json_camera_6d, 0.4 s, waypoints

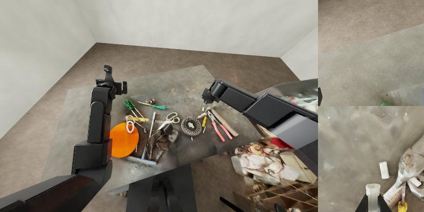R 325 -25 624, 0 49 87, 85 46 -26, 9. L -251 -133 522, -10 -49 86, 99 7 15, 99. Base. Camera 604, 0 -50 -87
{"right": {"position": [0.325, -0.025, 0.624], "rotation": [0.526, -0.741, 0.419, 0.851, 0.457, -0.260], "gripper": 0.009}, "left": {"position": [-0.251, -0.133, 0.522], "rotation": [0.134, -0.867, -0.480, 0.986, 0.067, 0.153], "gripper": 0.099}, "base": [0.000, 0.000, 0.000]}

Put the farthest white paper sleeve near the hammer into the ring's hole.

{"right": {"position": [0.298, 0.006, 0.605], "rotation": [0.482, -0.765, 0.428, 0.876, 0.419, -0.238], "gripper": 0.009}, "left": {"position": [-0.251, -0.133, 0.522], "rotation": [0.133, -0.868, -0.478, 0.986, 0.067, 0.154], "gripper": 0.099}, "base": [0.000, 0.000, 0.000]}
